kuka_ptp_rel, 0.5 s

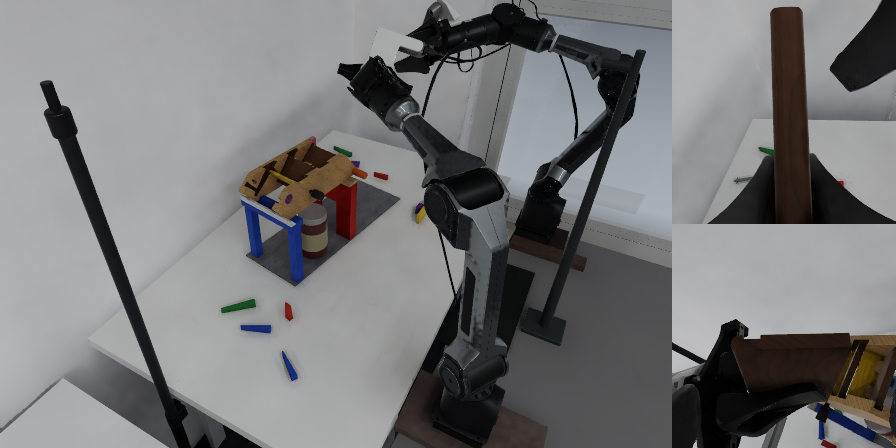R joints 0 70 -75 67 49 -16, 331 -134 431, 69 70 -20, 34 -55 -76, 88. L joints -32 101 -109 -50 47 65, 368 -75 393, 37 -86 -34, -92 -30 -24, 10. Camera -27 787 775, 38 -68 -63, -87 -49 0

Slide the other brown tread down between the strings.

L: PTP_REL {A1 -0.02, A2 -0.14, A3 0.15, A4 0.00, A5 -0.09, A6 -0.02}
L: GRIP(0.0)
